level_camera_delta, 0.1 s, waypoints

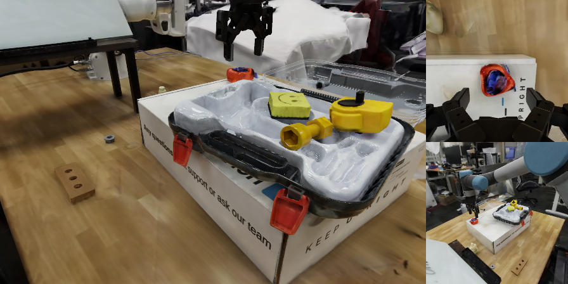R 71 154 659, 0 100 0, 83 0 56, 78. Camera 331, 0 51 86, 100 1 0

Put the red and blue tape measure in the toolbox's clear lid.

R500537499499500501499
